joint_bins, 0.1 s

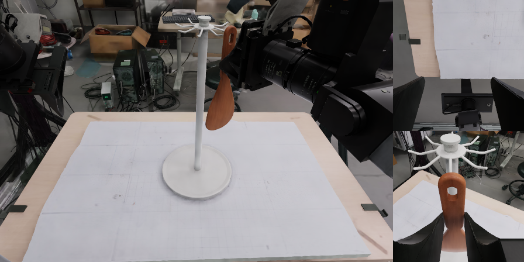R joints 18 54 61 -9 -12 0, 312 -89 375, 86 51 -3, 51 -86 -1, 25. L joints 10 86 109 -87 5 9, 277 269 295, 45 -1 -89, 0 -100 1, 86. Camera -91 -6 548, 77 -5 -64, -4 -100 3

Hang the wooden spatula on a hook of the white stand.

128 129 128 129 128 128 0 128 128 128 128 128 128 254
